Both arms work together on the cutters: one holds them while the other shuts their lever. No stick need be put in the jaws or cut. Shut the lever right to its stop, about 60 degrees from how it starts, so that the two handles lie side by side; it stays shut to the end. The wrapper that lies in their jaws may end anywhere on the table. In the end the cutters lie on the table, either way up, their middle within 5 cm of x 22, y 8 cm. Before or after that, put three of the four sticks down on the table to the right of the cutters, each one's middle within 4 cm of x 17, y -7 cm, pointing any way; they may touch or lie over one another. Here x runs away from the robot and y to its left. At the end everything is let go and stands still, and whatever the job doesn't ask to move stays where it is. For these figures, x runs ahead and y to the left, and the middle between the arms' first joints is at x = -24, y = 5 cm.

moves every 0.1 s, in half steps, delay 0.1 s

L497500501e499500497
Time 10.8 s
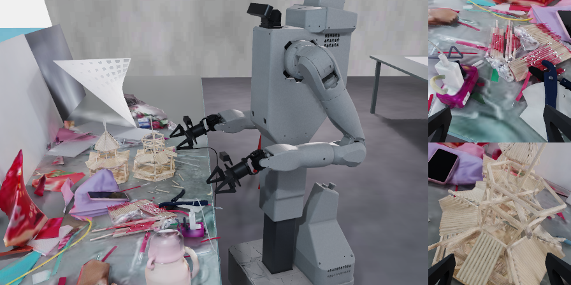C520 R451680750412534467457471586089e596669816 L497685637414540468466501594089e644669696

R503504497 L490496505e495504492
R503504497 L479496509504502501500e489506485
R503504497 L468494516506504502500e483510477
L458494521507504503500e478514468
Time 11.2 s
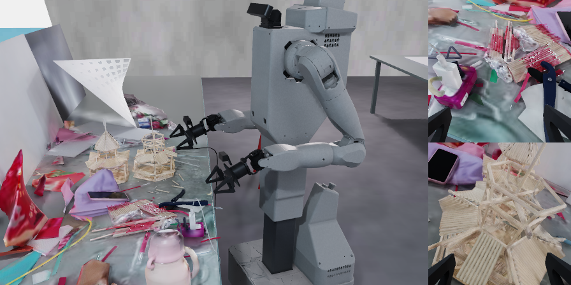C520 R451680750412534467457471586089e596669816 L496685638414540469466499594089e643670694

L451492522507504505500e472516462
L448492525507506503500e467516456
L445492528508508501500e463516450
L440492529506508500500e458516446
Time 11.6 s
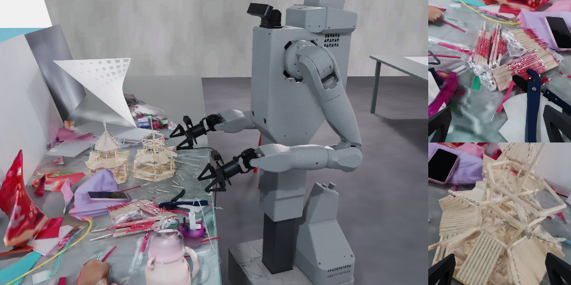C520 R451680750412534467457471586089e596669816 L487685643412540474468493595089e638673688

L438494530507508498500e453516442
L439496533507508498500e451514437
L439496533506510496500e450512434
L441500533505510493500e447508431
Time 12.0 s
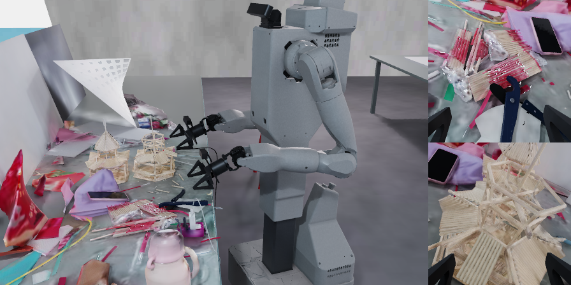C520 R451680750412534467457471586089e596669816 L476686650412543481473486595089e630675678

L445502528505510493500e445506430
L447504527503510493500e446502428
L454508521500508489500e446498428
L457510518499510487500e444496428
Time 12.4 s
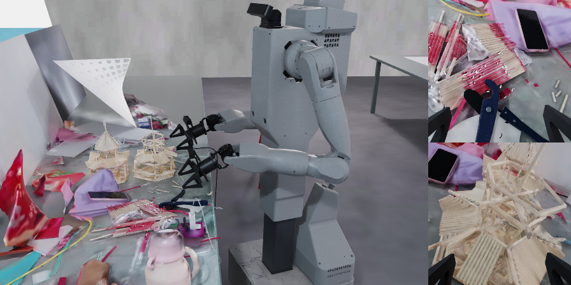C520 R451680750412534467457471586089e596669816 L467687656413548488477483596089e621677667

L461510513499510487500e446492428
L466512504497508486500e447488429
L471514502495506485500e449484430
L475516497493506485500e452482433
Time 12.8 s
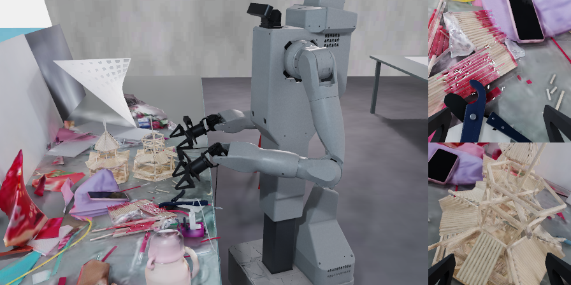C520 R451680750412534467457471586089e596669816 L459692661419558494481485597089e610675653

L480516490491506484500e455480438
L484514481490504486500e458478442
L486514480490504486500e463478446
L491514479492504486500e466478449
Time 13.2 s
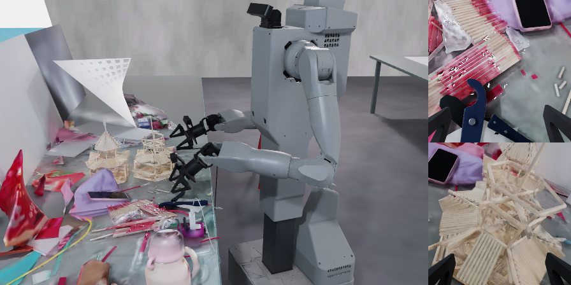C520 R451680750412534467457471586089e596669816 L456696661426567494483490598089e601672642

L491512478492502488500e470478455
L495510474492502488500e475480459
L496508477493502491500e478482466
L497504480494500493500e483484472
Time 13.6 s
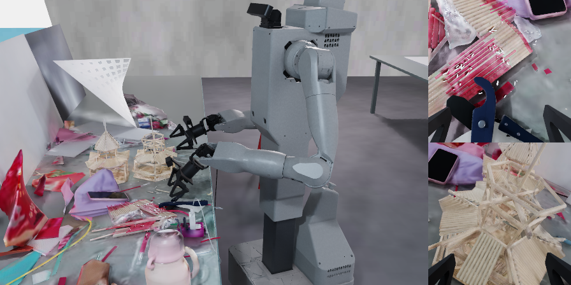C520 R451680750412534467457471586089e596669816 L455700657432573492484496599089e596668634

L499504485494500493500e487488478
L501502492e492492486
L500500496e496496492
hold
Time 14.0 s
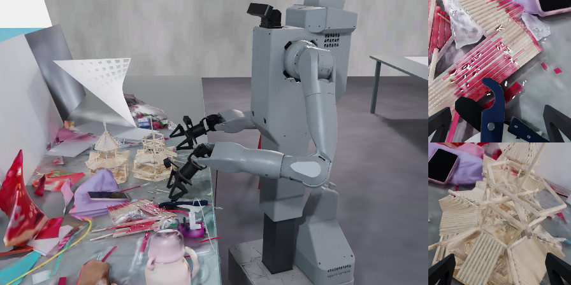C520 R451680750412534467457471586089e596669816 L454700655434575490484499599089e594667631

hold
hold
hold
hold
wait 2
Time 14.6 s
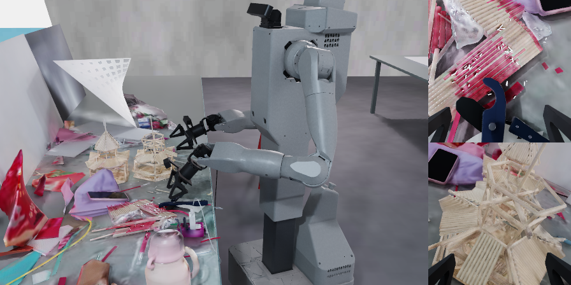C520 R451680750412534467457471586089e596669816 L454700655434575490484499599089e594666631

hold
L505516498500500500460
L508532495500500500460
L511546493500498500472
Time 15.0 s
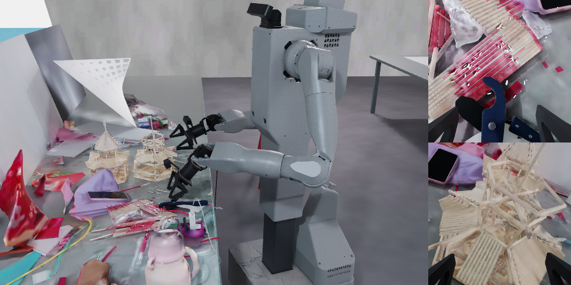C520 R451680750412534467457471586089e596669816 L455702655435575490484499599064e594666630

L511552493500498500492e503488480
L509542499e498486478
L503526493
L494510487
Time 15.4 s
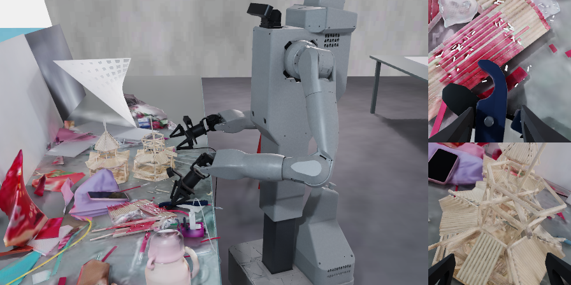C520 R451680750412534467457471586089e596669816 L457711656435575491484499599045e595665628

L498516493
R518504479495486496484 L500516494
R539508459493472491484 L503518499e493494489
R549508450493466489476 L503512503499500497460e492492486
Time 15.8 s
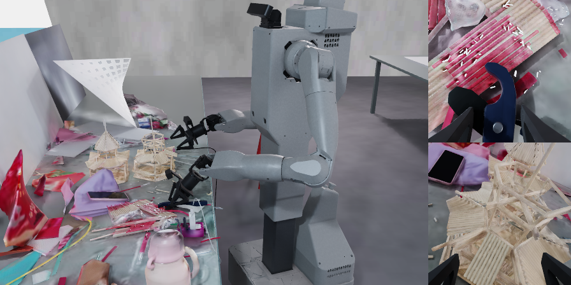C520 R453681746415536461451475583077e595669818 L455712653434574489483499599045e595664627

R547508454493468489485 L503512503500502496460
R544506450493468489476 L503506499501500498469
R542506450495468490485 L503506499500500500470
R533508446495468490480 L504496500501500498470
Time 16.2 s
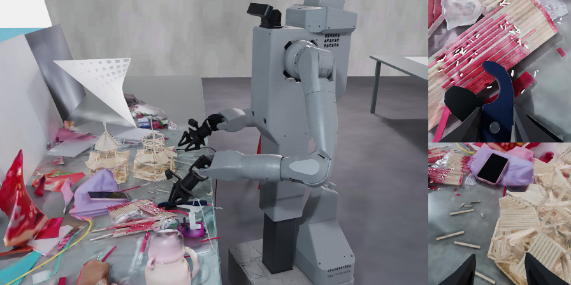C520 R463683736430540441431484570044e593666825 L455712654434574490484499599031e594663625

R525510443497466490489 L503482497
R510512438498466493485 L504466500
R504516437499468491491 L502454501e499488480
R498516437499470491486 L509448527500502504490e504490484
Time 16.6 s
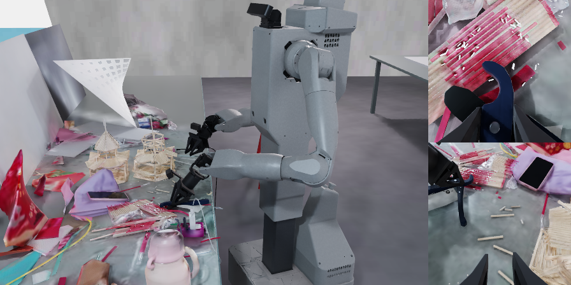C520 R470685724448543426416491553024e585666830 L457712654437577490484500599031e594663625

R495512445500472494491 L514450542500506506490
R493508461501480496495 L516464544500506504490
R493506474501486498490 L517478540
R496504477501488498490 L516484536501504503490
